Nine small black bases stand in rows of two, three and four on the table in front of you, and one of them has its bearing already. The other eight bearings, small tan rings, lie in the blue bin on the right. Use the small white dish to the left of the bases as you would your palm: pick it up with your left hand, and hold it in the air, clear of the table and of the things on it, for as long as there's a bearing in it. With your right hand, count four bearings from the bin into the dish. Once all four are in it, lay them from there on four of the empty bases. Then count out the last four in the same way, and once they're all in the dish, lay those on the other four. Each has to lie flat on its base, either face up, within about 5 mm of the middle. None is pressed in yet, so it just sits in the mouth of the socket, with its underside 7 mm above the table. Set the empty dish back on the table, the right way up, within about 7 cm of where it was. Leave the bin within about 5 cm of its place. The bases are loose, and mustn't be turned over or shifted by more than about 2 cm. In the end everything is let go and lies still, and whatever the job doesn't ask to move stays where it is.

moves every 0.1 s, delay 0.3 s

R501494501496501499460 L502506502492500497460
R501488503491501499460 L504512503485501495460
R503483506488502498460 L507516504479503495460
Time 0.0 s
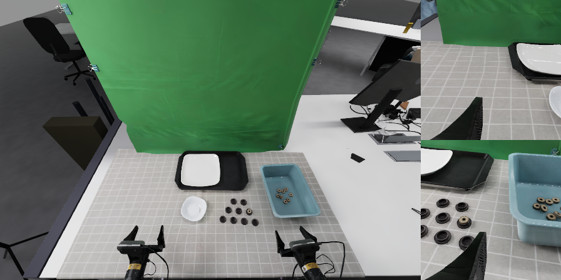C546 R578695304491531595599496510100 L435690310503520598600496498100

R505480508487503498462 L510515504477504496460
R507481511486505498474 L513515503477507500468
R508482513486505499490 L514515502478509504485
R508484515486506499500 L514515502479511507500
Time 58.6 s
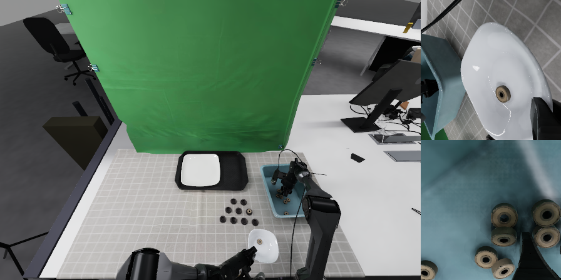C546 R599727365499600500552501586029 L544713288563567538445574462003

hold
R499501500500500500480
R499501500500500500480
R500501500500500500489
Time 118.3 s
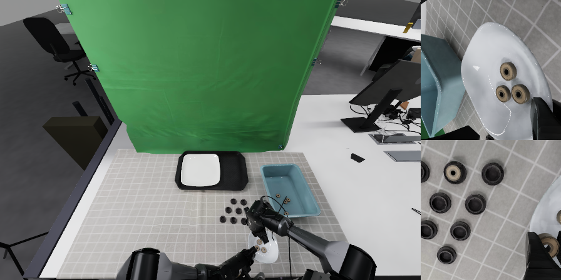C546 R543703313515599505540498408020 L544714288563568538444574462003

R460515521500500504490
R460515520501499505490
R459514521501499505490
R459512522500500505490
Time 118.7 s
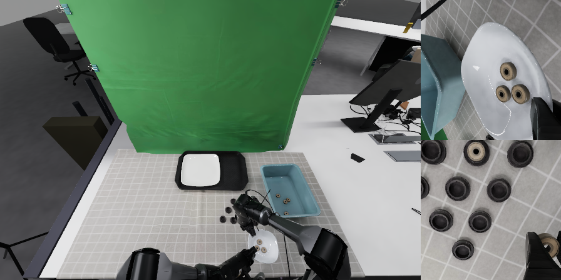C546 R534709319516599501540494408020 L544714288563568538444574462003

R461510521500500505490
R470505513501500504490
R474502510501500504490
R475500509500500504490
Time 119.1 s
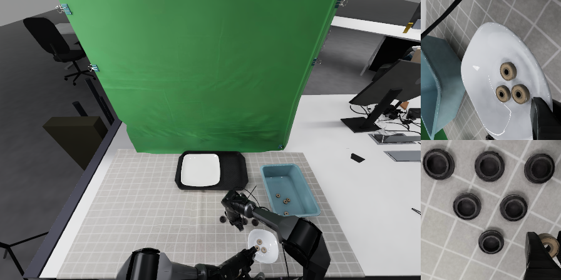C546 R523716327514599500540494408020 L544714288563568538444574462003

R476500510500499504490
R479499508500499503490
R482498505
R486497502
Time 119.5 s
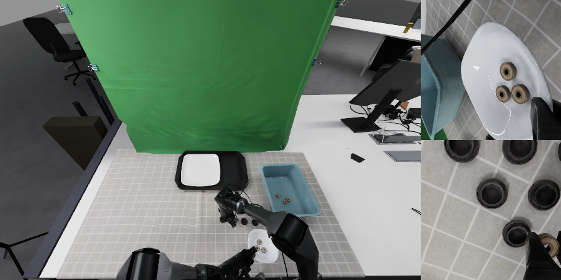C546 R517718331513599501539496408020 L544714288563568538444574462003

R489495500
R492494498
R492493498
R492493498
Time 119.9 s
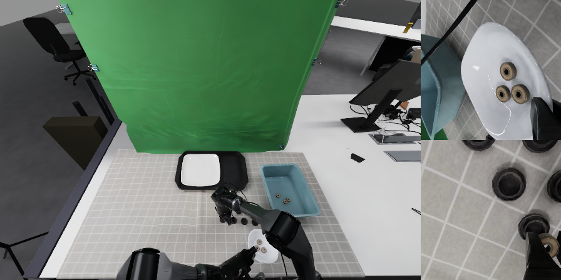C546 R514720332513599500540495408020 L544714288563568538444574462003

R493494498
R494495498
R497499499
R499503500
